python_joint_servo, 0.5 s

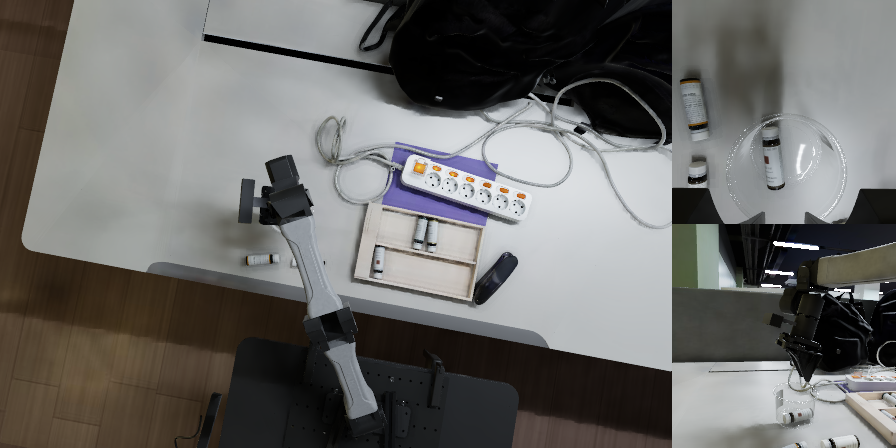R joints 28 148 151 -86 -14 -67, 436 238 117, -2 27 -96, 99 10 1, 32. Camera 326 114 1508, 7 2 -100, 18 -98 -1
arm.servo_j([0.494, 2.585, 2.631, -1.503, -0.251, -1.163])
arm.gripper.move(0.032)

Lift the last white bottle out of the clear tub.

arm.servo_j([0.492, 2.737, 2.671, -1.485, -0.415, -1.277])
arm.gripper.move(0.031)
